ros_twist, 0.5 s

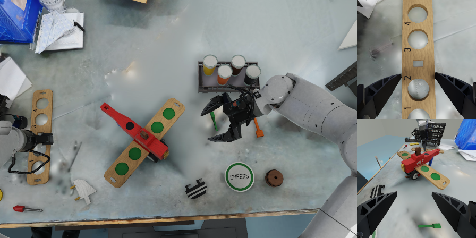R 418 -111 134, -14 78 -61, 98 18 0, 82. L 427 491 17, 26 2 -97, 6 -100 0, 88. Camera 120 6 1026, 34 -2 -94, -5 -100 0

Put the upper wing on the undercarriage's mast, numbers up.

right_twist: {linear: {x: 0.000, y: 0.000, z: 0.000}, angular: {x: 0.00, y: 0.00, z: 0.00}}
right_gripper: {position: 0.082}
left_twist: {linear: {x: 0.002, y: -0.001, z: -0.004}, angular: {x: 0.00, y: 0.00, z: -0.01}}
left_gripper: {position: 0.048}
